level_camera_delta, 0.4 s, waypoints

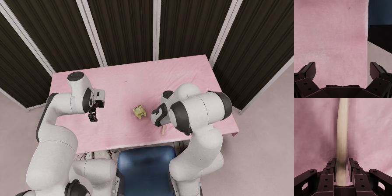R 106 1166 531, 1 100 -2, 98 -1 -21, 19. L -313 900 452, 0 100 -4, 7 -4 -100, 85. Camera 1195, -2 85 52, 100 2 0

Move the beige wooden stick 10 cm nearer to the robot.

R497511504502501501482
